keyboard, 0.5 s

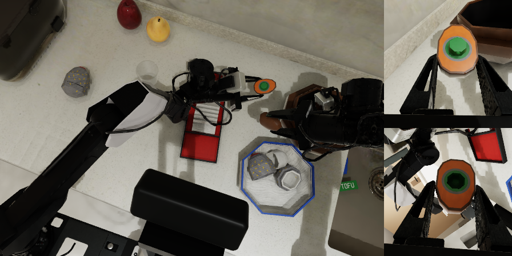R 189 593 182, -78 57 26, 35 74 -57, 40. L 187 684 312, 99 10 14, 12 19 -98, 40. Camera 781, 1 96 28, 100 -1 0

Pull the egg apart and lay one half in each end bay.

R> a22 f21 s8 i9 q1 l18 x3 L> d3 f23 w21 k14 q12 j8 x4
